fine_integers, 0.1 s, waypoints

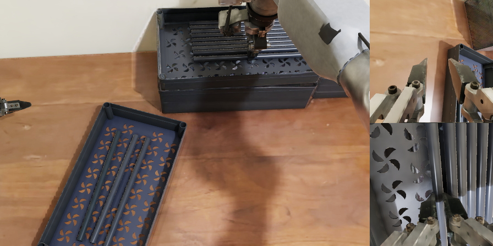R 724 -177 113, 14 0 -99, 99 4 14, 11. L 590 303 130, 52 -55 -66, -14 -81 57, 26. Camera 109 -17 880, 50 -1 -86, -2 -100 0
72405,-17721,11318,21087,21870,1537,1071,59048,30340,13036,24049,428,7351,2628

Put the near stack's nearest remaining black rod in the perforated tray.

70983,-17988,16119,21073,21936,1478,0,59062,30342,13064,24065,348,7249,2554
